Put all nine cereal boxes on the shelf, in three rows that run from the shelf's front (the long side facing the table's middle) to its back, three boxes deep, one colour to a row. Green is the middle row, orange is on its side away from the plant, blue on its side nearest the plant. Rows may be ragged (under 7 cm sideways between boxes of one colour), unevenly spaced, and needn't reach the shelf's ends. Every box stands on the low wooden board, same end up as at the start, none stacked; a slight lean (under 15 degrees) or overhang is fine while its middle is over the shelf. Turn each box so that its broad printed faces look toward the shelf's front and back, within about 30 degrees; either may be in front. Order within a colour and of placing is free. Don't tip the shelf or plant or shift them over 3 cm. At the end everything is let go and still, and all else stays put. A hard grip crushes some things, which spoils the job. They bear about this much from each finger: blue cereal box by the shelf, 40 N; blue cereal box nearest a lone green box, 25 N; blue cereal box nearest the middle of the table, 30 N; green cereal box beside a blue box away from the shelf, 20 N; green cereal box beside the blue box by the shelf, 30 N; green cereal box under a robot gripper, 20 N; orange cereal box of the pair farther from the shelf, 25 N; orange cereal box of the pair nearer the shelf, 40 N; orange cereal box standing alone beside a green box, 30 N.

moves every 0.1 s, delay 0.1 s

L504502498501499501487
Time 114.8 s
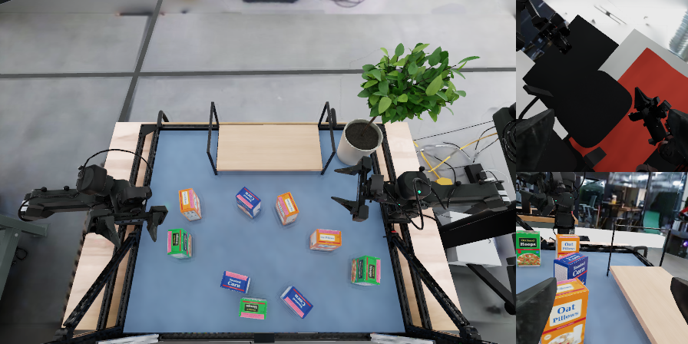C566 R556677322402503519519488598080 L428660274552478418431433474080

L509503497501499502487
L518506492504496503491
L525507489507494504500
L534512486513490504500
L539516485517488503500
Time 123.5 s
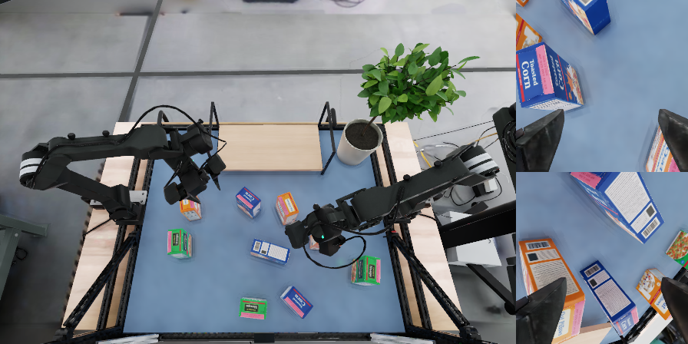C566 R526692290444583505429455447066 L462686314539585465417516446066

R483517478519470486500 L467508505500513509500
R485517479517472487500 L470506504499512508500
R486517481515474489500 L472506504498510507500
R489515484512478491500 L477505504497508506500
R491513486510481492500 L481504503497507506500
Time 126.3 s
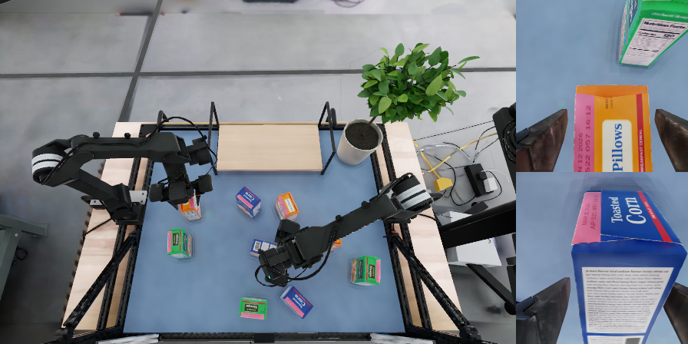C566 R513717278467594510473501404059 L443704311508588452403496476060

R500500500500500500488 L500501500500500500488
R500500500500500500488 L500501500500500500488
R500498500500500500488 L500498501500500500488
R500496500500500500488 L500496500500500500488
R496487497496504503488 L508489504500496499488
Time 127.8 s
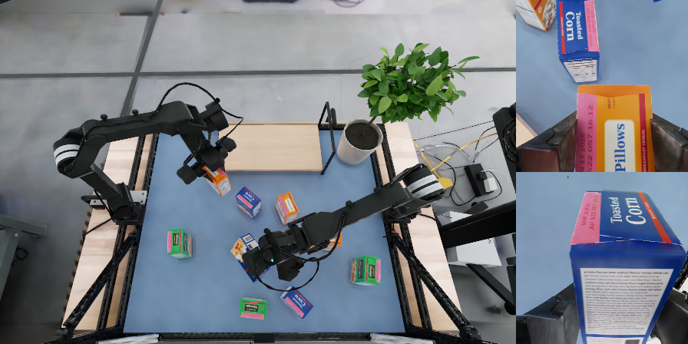C566 R498700270439578485431439461040 L471687331535586463432496427039

R483495494463526503500 L529488544497478498500
R483497494462525502500 L523491548499479500500
R484499493462523501500 L518494552500479501500
R486500493462520500500 L511497554502481501500
R486499493462518499500 L506498555502482502500
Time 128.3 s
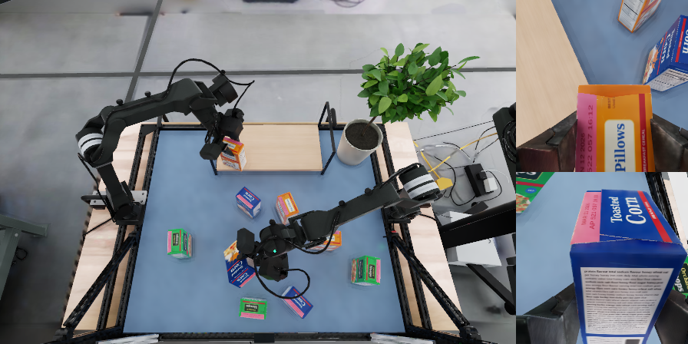C566 R489699267426561471433435536040 L483683354547585477464494407039

R488501492464514498500 L501499554502483502500
R489502492466512498500 L499501552502485502500
R490503493469510497500 L497502549502486501500
R491503494471509497500 L495502546502487501500
R494504494476507496500 L494502538501490501500
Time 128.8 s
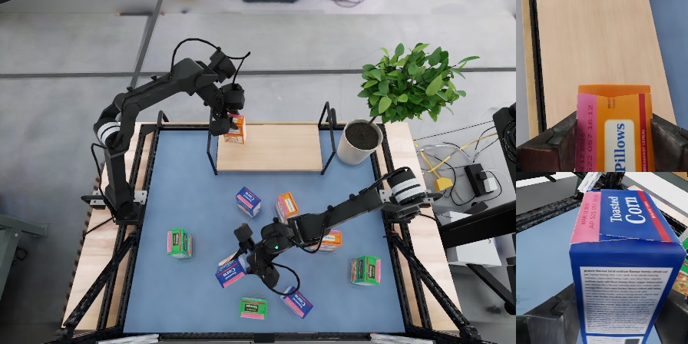C566 R483700264419543460446473580040 L483684380548587493491497400039

R495504495480506496500 L495503533501491501500
R496502497486503497500 L496504523500494500500
R497502498491502498500 L497503516500496500500
R499501499496501499500 L498502508
L500500503
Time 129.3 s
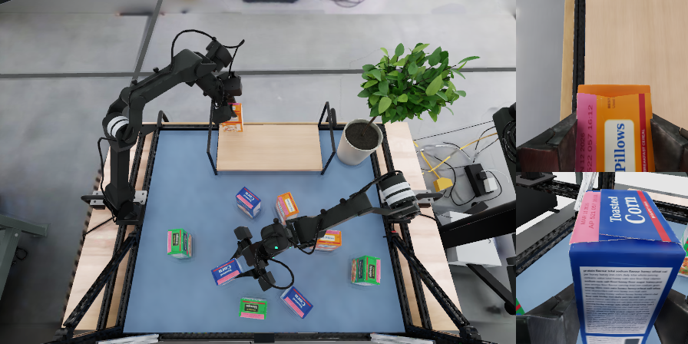C566 R481702262418537456453499588040 L480686392548588499503498400039

hold
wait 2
R500507500 L500506502
R500514500500499501500 L501511503
R500521500 L501516502
R500522500 L501518501
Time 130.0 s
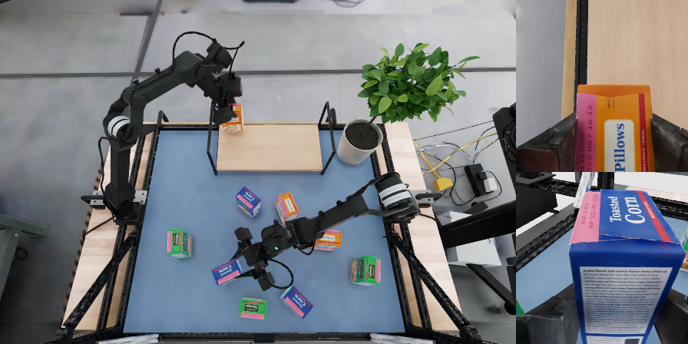C566 R481705262418536456453499588040 L480689393548588499503498400039

R500517499 L500514501
R500511499 L500508501
R500506500 L500504500
R500504500 L500502500
R500504501 L500502500
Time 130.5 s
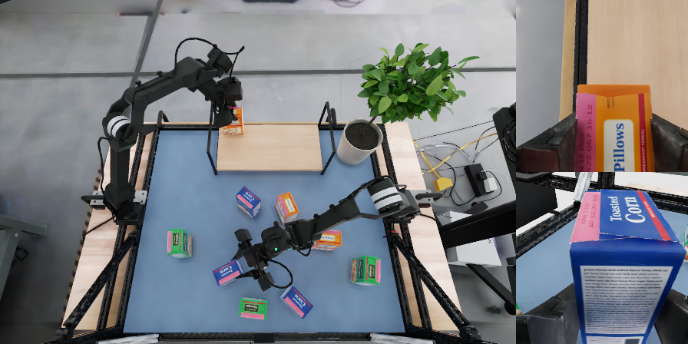C566 R480710262417535456453499588040 L481693393548588500503498400039

R500504501 L500502500
R501503500 L500502500
R501503500 L500502500
R501503500 L500502500
R501503500
R501503500
R501503500
R501502500
R501503500
R501503500
R501503500
R501503500500500500527 L500501499500500500515
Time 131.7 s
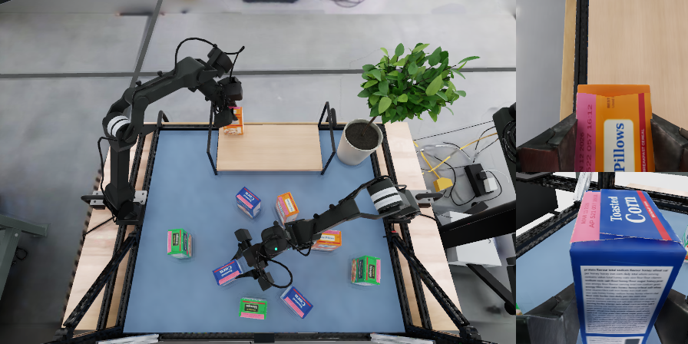C566 R480710262417535456452499588040 L481693394548588500503498400038

R501503500500500500527 L500501499500500500515
R506496502501500500518 L497494500500500500511
R509485505 L495485500
R520477511 L491472500
R529471516 L487463499
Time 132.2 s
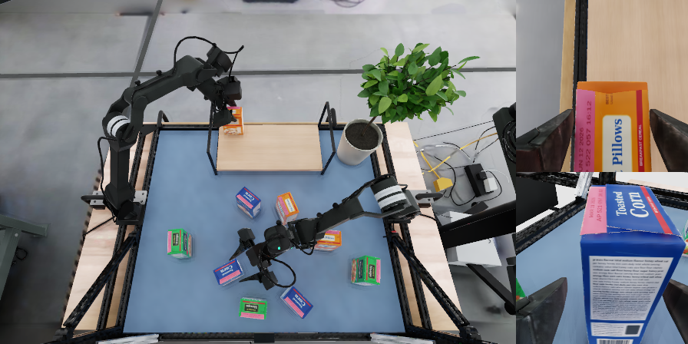C566 R484709264418537456452499588065 L479691394547588499503497400053

R531468519500501500500 L486465487500498502500
R530470519500502499500 L486473475499497505500
R529474520500503498500 L489484461499495508500
R527475521500504498500 L489490453499493509500
R525477521500505497500 L490497444499491509500
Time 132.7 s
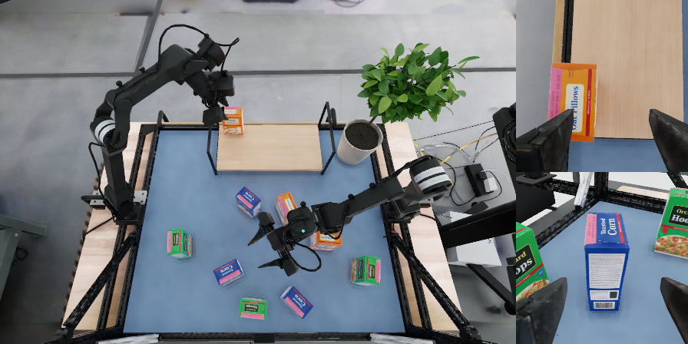C566 R498695273417539459455499589065 L473678382540592501508497400053

R524479521500506497500 L490500440500490509500
R523481521500507497500 L492504435503489508500
R523482521500508497500 L492505432505489506500
R521483522500508497500 L494508431506489502500
R520485522500508496500 L496509431508489499500
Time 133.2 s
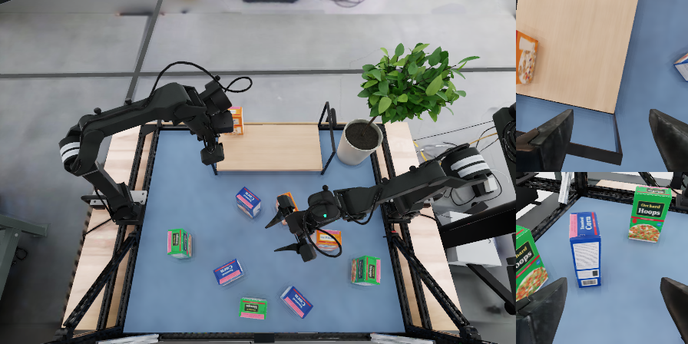C566 R510685284416544469466501594065 L469679350525596512524505403053

R519485521500509496500 L498511431510490496500
R518486520500509496500 L500511430510492493500
R517487520500509497500 L501511430510494488500
R516487520500508497500 L502511430510495486500
R515488518500508498500 L503510430509496483500
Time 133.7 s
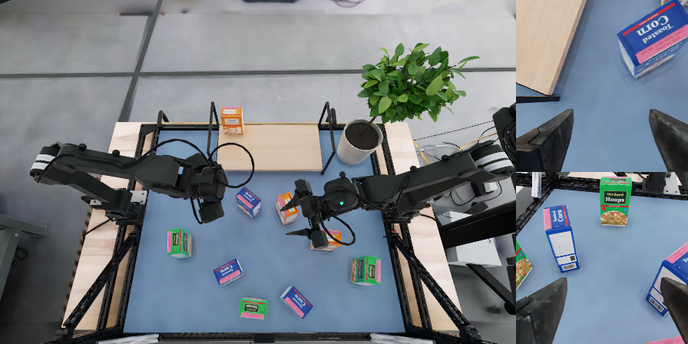C566 R519679294416551482480502598065 L470684315533588533538520410053

R514489518500508498500 L504509431508497481500
R512490516500508498500 L504509431506498478500
R511490515500507498500 L504507432504500477500
R509491512500506499500 L504507437502500477500
R508492512500505499500 L504505441500501477500
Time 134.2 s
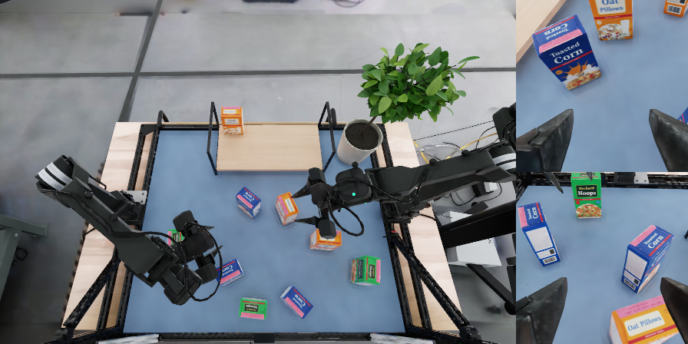C566 R526675302417555493493502600065 L472689281560566545547516413053

R506492509500504500500 L503503449499501479500
R505494507500503500500 L502502456498501482500
R502495503 L501501470498500487500
R500497501 L501500479498500491500
L500499490499500496500
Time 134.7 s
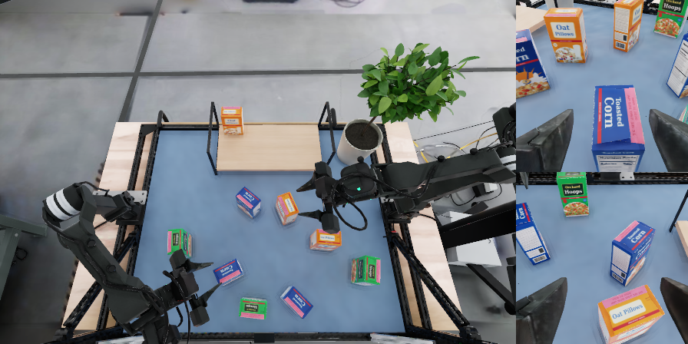C566 R528673306417556497498502600065 L473691259579544543547502412053

L500499497
hold
hold
hold
hold
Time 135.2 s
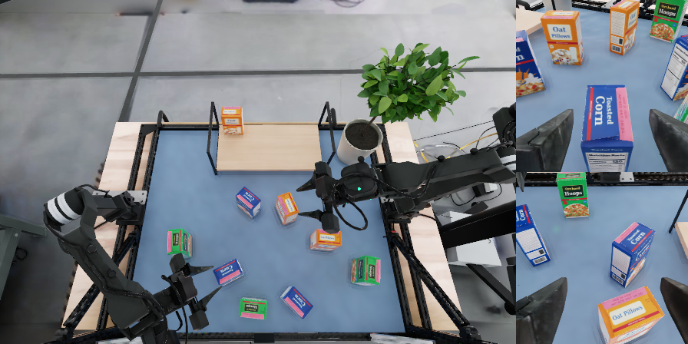C566 R528672306417556497498502600065 L474691257580543543547501412053

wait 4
L506509503499501499514
L512518507499501499514
L515525509500501500508
L515527507
L510523505
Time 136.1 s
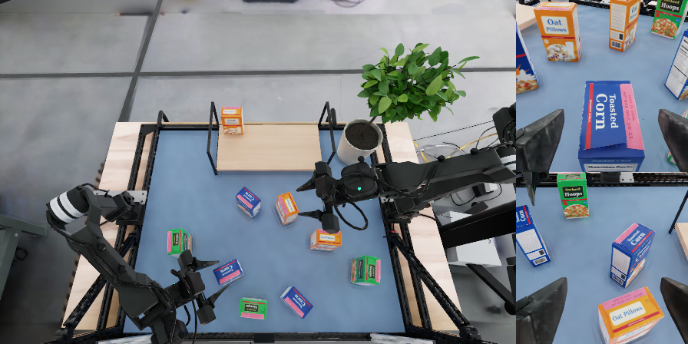C566 R528672306417555497498502600065 L478698260580543542546499411066

L507515503
L503507501
L501502500
hold
hold
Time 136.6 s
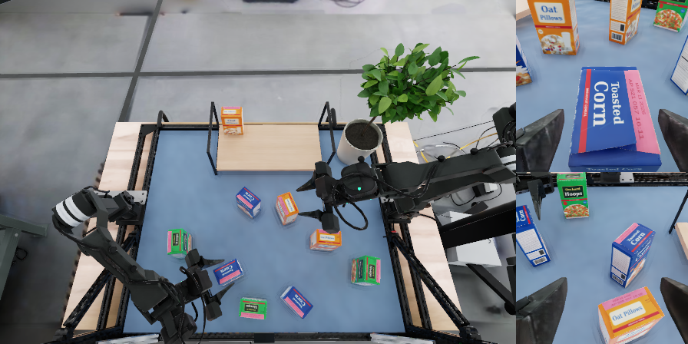C566 R528672306417556497498502600065 L480703261580543542546499411066

hold
L501501500500500500494
L500501500500500500494
L500501500500500500488
L500502500500500500488
L500502500500500500488
L500501500500500500488
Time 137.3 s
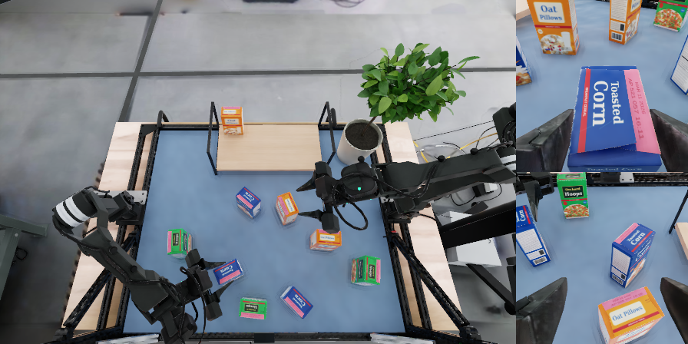C566 R528672306417556497498502600065 L480704261580543542546499411050

L500498500500500500488
L500496500500500500488
L505486508500501500488
L509475515500502499488
L514465526499503498488
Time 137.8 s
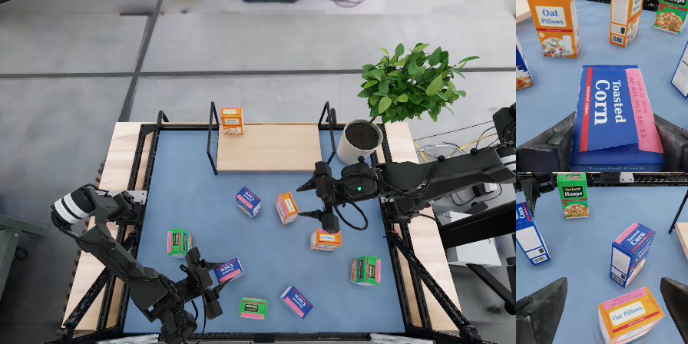C566 R528672306417556497498502600065 L481700263580543541546499411039

L516461532498503498494
L519457540497504496494
L519455544497505495494
L520456550498505494504
L520457554499506494500
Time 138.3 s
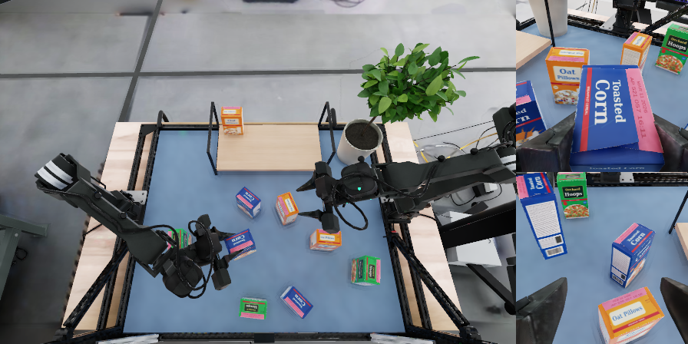C566 R528672306417555497498502600065 L490680282585540534539493408038

L519465559501506495500
L518471563503505497500
L518483567505505501500
L518489569506506504500
L520499568505507505500
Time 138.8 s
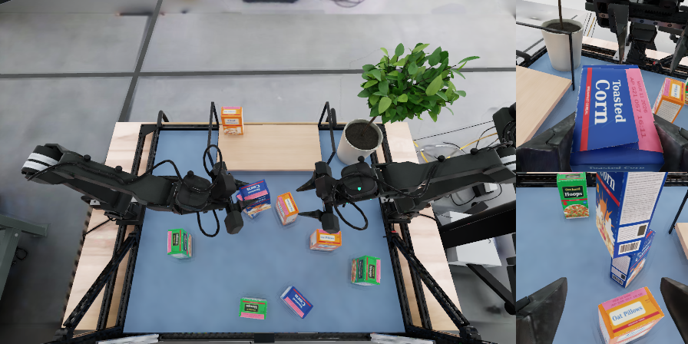C566 R528672306417555497498502600065 L500666313589538527531493405038

L522504567504508506500
L525510565502509506500
L527511563501511505500
L529515563500511504500
L530515562500511503500
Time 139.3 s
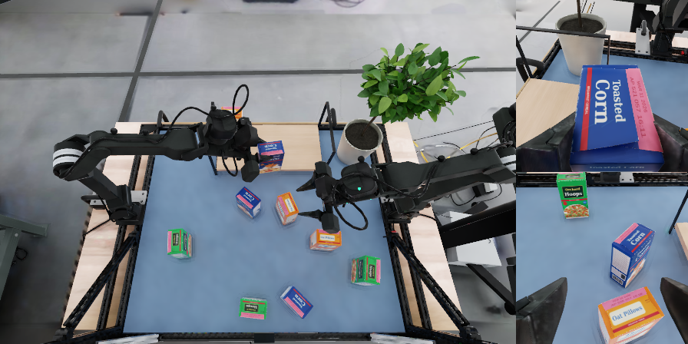C566 R528672306417555497498502600065 L512671347588546514517497402038

L530517561500509501500
L530518561500508500500
L530518557500506499500
L529516555501504498500
L525514548501502498500
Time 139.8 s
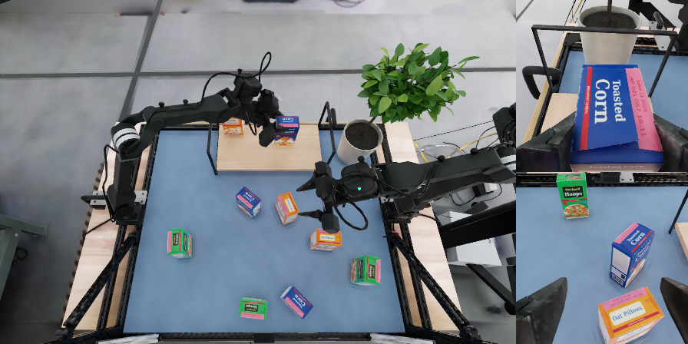C566 R528672306417555497498502600065 L526681377588547501504495400038

L521513542501502497500
L515509529
L511506520501500498500
L505503509
L502500503
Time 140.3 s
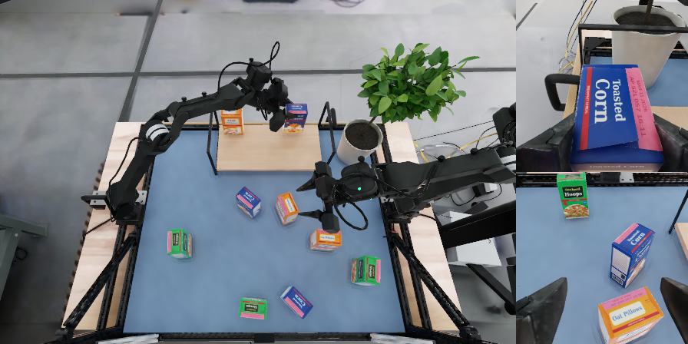C566 R528672306417555497498502600065 L534687393590544500502496400038

hold
hold
hold
hold
L500506500
L499512501
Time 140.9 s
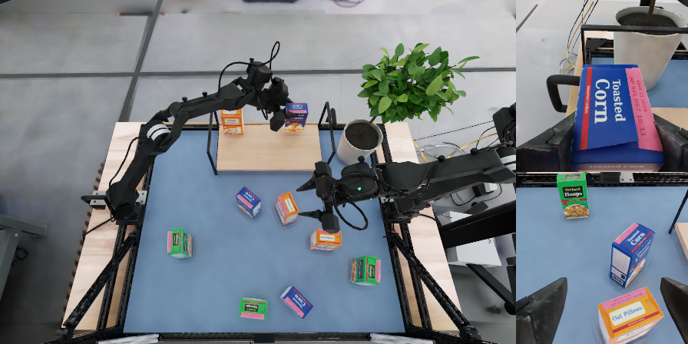C566 R528672306417555497498502600065 L534687394590544500502496400038

L499516501
L500517500
L500513500
L501509500
L500506500
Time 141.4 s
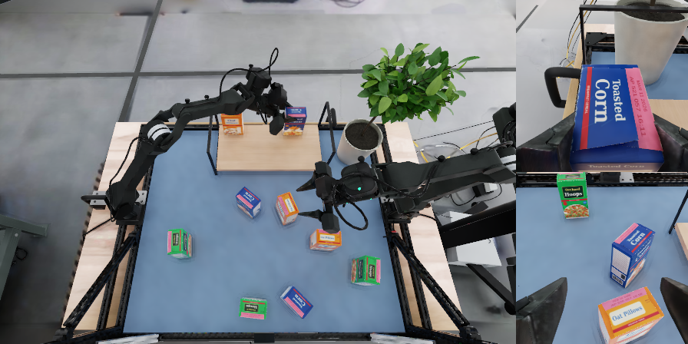C566 R528672306417555497498502600065 L534692394590543500502496400038

L500505499
L499505500
L500504500
L500505500
L499504500
L500504500
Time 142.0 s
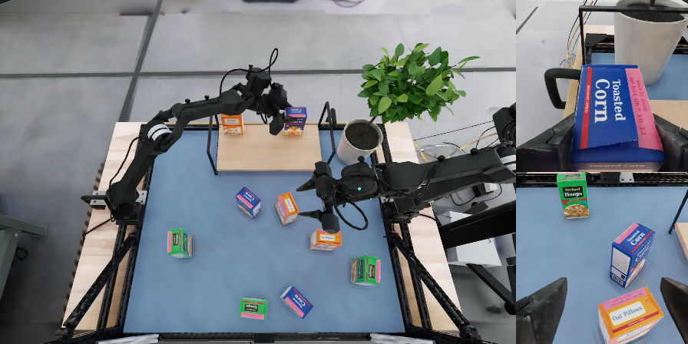C566 R528672306417555497498502600065 L534692394591542500502497400038

L500502499
L500502500
L500503499
hold
L500502500
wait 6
L500501500500500501515
L500502500500500501515
L500501500500500500510
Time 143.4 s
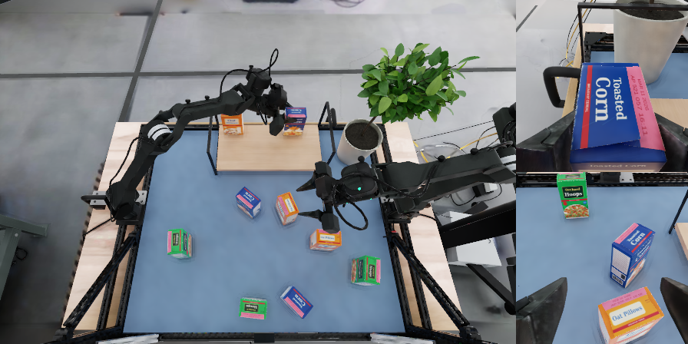C566 R528672306417555497498502600065 L534694393590544500502496400047

L500496501
L500493500
L500496500
L498492500
L495487500
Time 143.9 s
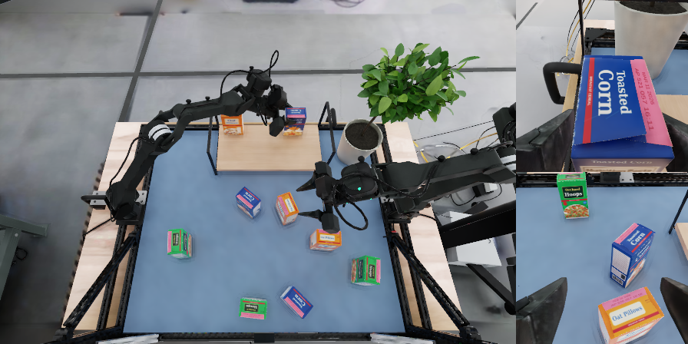C566 R528672306417555497498502600065 L534694394590544500502496400052

L490475500
L486465500
L481470488500503503500
L477479478500506505500
L474492464500509507500
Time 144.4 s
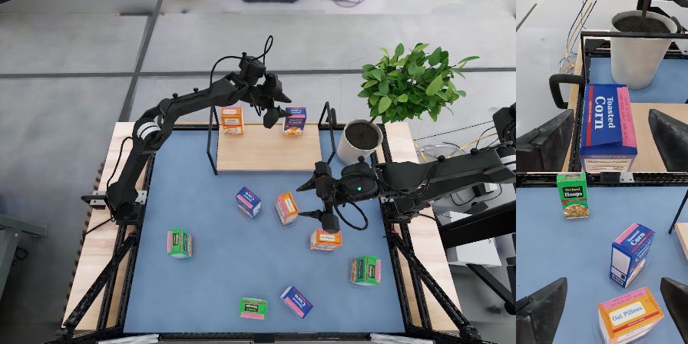C566 R528672306417555497498502600065 L528681391589546498500496400052

L471499458500511507500
L467505450501513508500
L465509446501515508500
L465512441502516507500
L464514440502517507500
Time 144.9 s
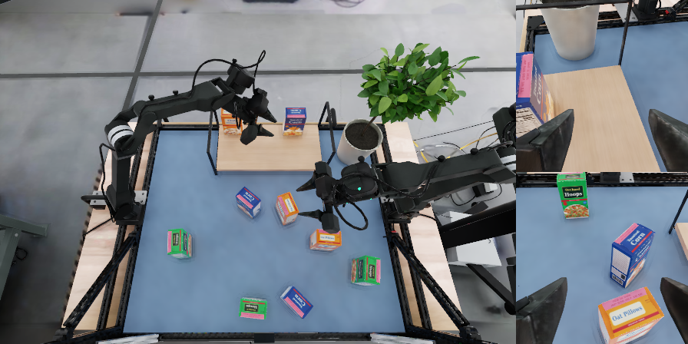C566 R528672306417555497498502600065 L512681367580557480479495402052

L464516440502517506500
L464517441502518505500
L467516445502517503500
L469516447502517503500
L473513455502515502500
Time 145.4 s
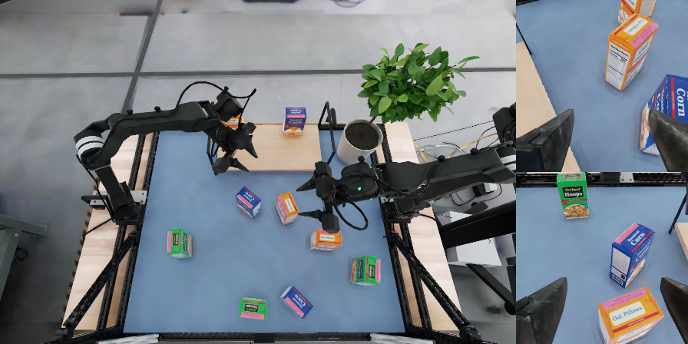C566 R528672306417555497498502600065 L494687338565564459450496413052

L476512461502513501500
L483509473501509500500
L489506482500506500500
L495503491500503500500
L498501497
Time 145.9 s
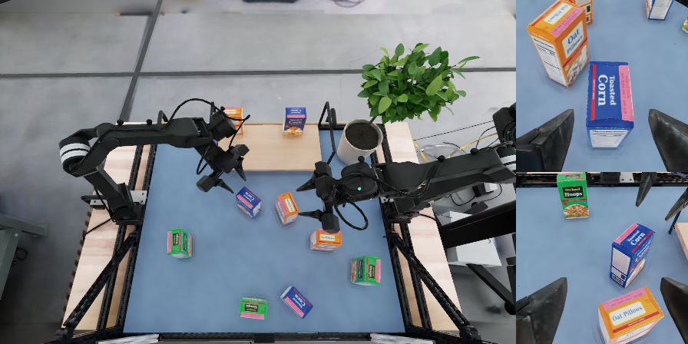C566 R528672306417555497498502600065 L485691323556565450436496423052

hold
hold
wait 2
L505509497500500500514
L511518494500500500514
L513525491500500501509
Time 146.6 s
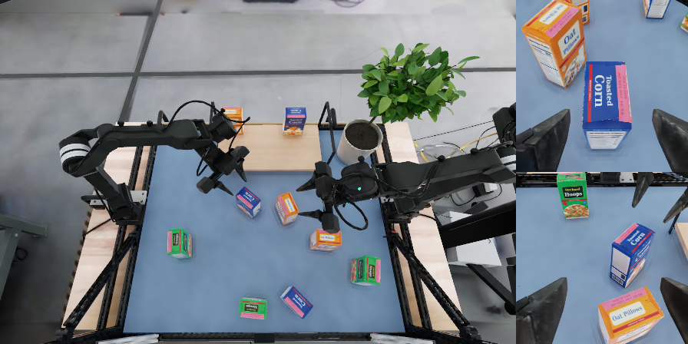C566 R528672306417555497498502600065 L486693322556565449435497424061

L513527490
L509522492
L506516495
L503507498
L501503499
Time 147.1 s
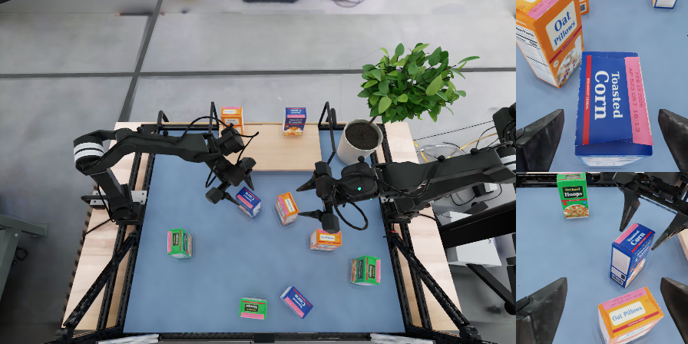C566 R528672306417555497498502600065 L491703318556566450436496424066

hold
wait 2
R500501500499502499500 L499501500500500500494
R500502500499503498500 L500501501500500500494
R499505501498505496500 L500502500500500500488
R498506500497507495500 L500501500500500499488
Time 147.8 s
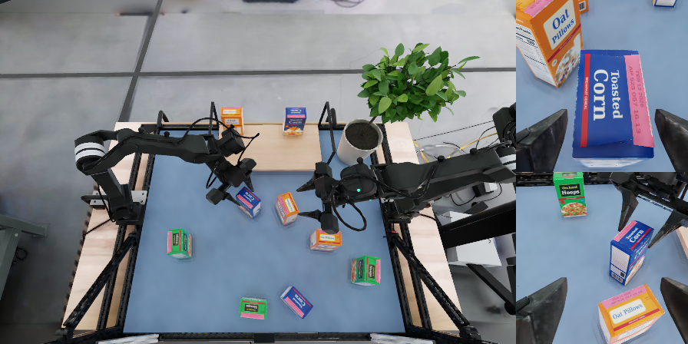C566 R528673306418557499501503600065 L491704318556566450436496424060

R499508500496510493500 L500501500500500500488
R499509500496512492500 L499501500500500500488
R499510501496515491500 L500498500500500500488
R499511501496516491500 L500496500500500500488
R499511501496518491500 L506489507499498500488
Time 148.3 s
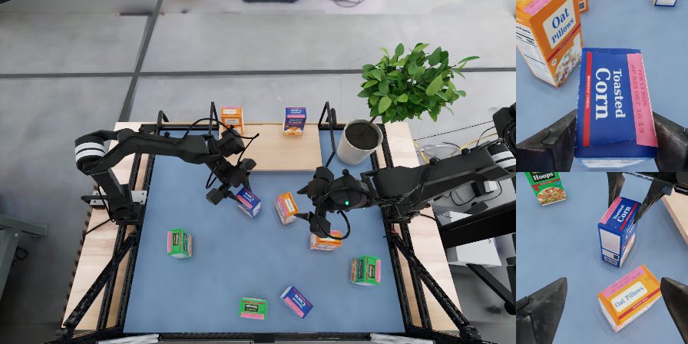C566 R527677306427567512522507597065 L491704318556566450436496424042

R499511500496519492500 L511482514499495500488
R500510500497520493500 L518476522499492500488
R500510500498521494500 L522474527498490500488
R500510500499521494500 L527472533497488500488
R500509501499521495500 L529473536497486500494
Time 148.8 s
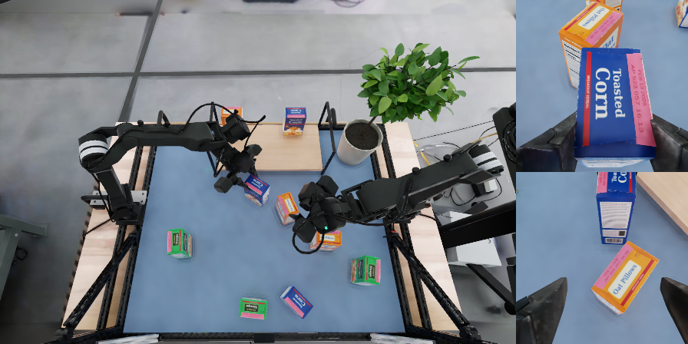C566 R527682306444576531554506584065 L499694328562565455445495416037

R501508501501521497500 L532476540498485500494
R500507500502520498500 L535480543498485500494
R500507500503519499500 L536486547500483500504
R500506500503518499500 L535490549501482500500
R501505501504517500500 L533496549502482500500
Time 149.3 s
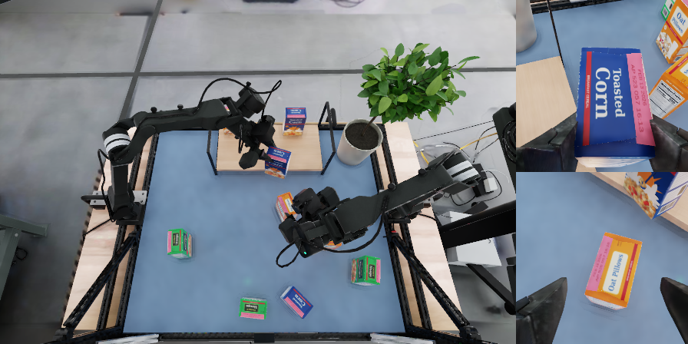C566 R527686307461577551580501560065 L516685350571565473470493405037

R501504500504515500500 L531498548502482500500
R500503500504512501500 L527501542502484500500
R500503500503510501500 L524501536502486500500
R500502500503506501500 L516503526501489500500
R500501500502504501500 L510504518500492500500
